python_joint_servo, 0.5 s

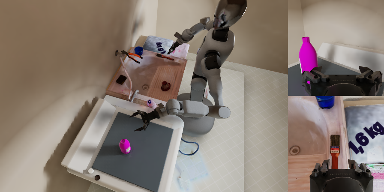R joints -39 30 -19 140 121 -24 87, 370 -202 70, 50 -2 -87, -5 -100 -1, 51. L joints 111 -45 -91 -107 -65 28 -17, 403 771 265, 78 59 -22, 60 -80 0, 102. Camera 185 1154 1261, 18 -52 -84, -95 -32 0
right.servo_j([-0.675, 0.526, -0.340, 2.435, 2.117, -0.424, 1.521])
right.gripper.move(0.051)
left.servo_j([1.945, -0.781, -1.592, -1.859, -1.139, 0.488, -0.301])
left.gripper.move(0.102)

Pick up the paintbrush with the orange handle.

right.servo_j([-0.610, 0.548, -0.530, 2.381, 2.036, -0.344, 1.479])
right.gripper.move(0.046)
left.servo_j([1.998, -0.761, -1.629, -1.721, -1.174, 0.410, -0.364])
